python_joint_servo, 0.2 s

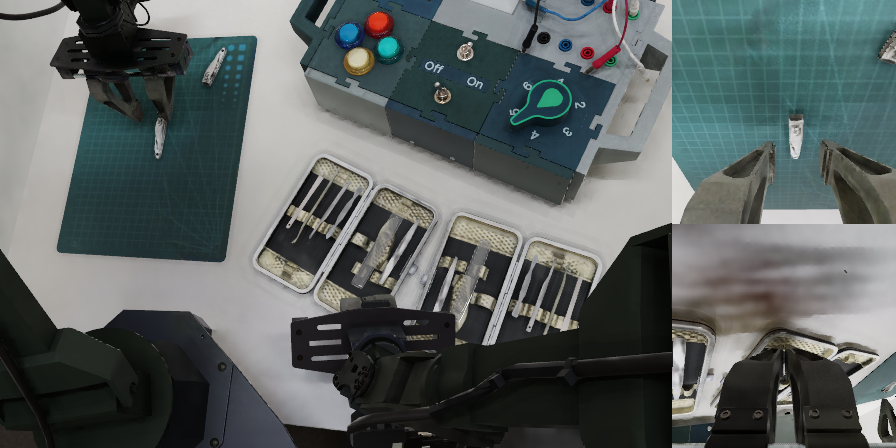R joints 87 31 31 -72 29 -31, 113 107 16, 44 26 -86, -10 97 23, 0. L joints 11 32 15 4 60 10, 341 370 37, -32 1 -95, -3 -100 0, 28. Camera -4 -1 712, 28 19 -94, 5 -98 -18
right.servo_j([1.512, 0.548, 0.544, -1.256, 0.500, -0.536])
right.gripper.move(0.000)
left.servo_j([0.194, 0.559, 0.264, 0.062, 1.042, 0.183])
left.gripper.move(0.028)

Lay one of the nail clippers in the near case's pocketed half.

right.servo_j([1.513, 0.563, 0.551, -1.251, 0.491, -0.542])
left.servo_j([0.197, 0.575, 0.267, 0.058, 1.024, 0.170])
left.gripper.move(0.029)
